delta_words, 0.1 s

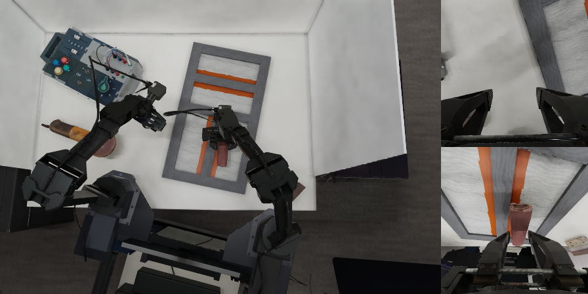R 9 1126 174, -2 94 -34, 100 0 -4, 38. L -252 1048 256, -1 100 -2, 84 0 -54, 56. Camera 1202, 0 99 16, 100 0 0

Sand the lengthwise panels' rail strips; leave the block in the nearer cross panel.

R left 5 near 22 cw 6 close 38 L right 0 open 1
